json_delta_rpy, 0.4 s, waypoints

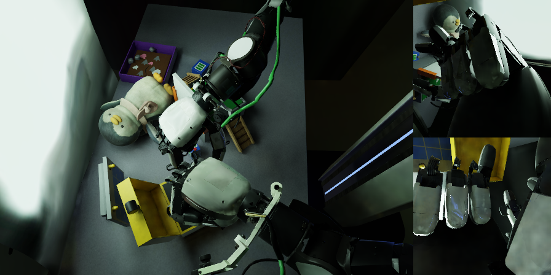R 478 168 136, -28 79 -55, -95 -29 8, 53, tips 40 111 71, 44 33 77, 24 75 5, 38 73 -10, 51 70 -25. L 495 270 189, 24 -29 -92, 71 -60 38, 35, tips 34 -99 76, 37 -39 78, 22 -73 12, 37 -72 -1, 51 -71 -14. Camera 461 380 678, 1 -46 -89, -100 -2 0

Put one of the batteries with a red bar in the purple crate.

{"right": {"position": {"x": 16.1, "y": 24.5, "z": -32.2}, "rotation": {"roll": -10.2, "pitch": -7.8, "yaw": 12.4}, "grip": 0.61, "little": {"little_x": -0.1, "little_y": 0.0, "little_z": -0.1}}, "left": {"position": {"x": -35.6, "y": 7.2, "z": -1.9}, "rotation": {"roll": -19.4, "pitch": 12.8, "yaw": 5.1}, "grip": 0.42, "thumb": {"thumb_x": 0.0, "thumb_y": 0.2, "thumb_z": 0.0}, "index": {"index_x": 0.0, "index_y": -0.1, "index_z": 0.0}}}
